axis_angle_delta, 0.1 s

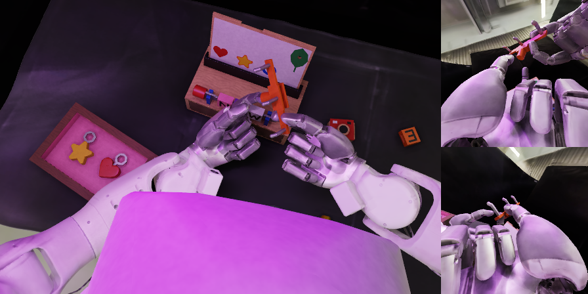R 404 -25 229, 16 81 57, -16 -55 82, 10, tips -43 -86 194, -41 -102 193, -26 -77 97, -6 -78 92, 12 -86 82. L 426 21 196, 17 -49 86, 67 -58 -47, 32, tips -48 76 195, -45 118 196, -27 81 94, -5 83 90, 13 89 80. Camera 174 24 794, 27 6 -96, 21 -98 0

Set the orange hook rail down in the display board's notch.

right position: 0.1 0.2 0.1; rotation: -0.32 -0.17 -0.93 0.1; gripper: 0.0; thumb: 0.0 0.0 0.0; index: 0.0 0.0 0.0
left position: 0.0 0.0 0.0; gripper: 3.4; thumb: 0.0 0.0 0.0; index: 0.0 0.0 0.0
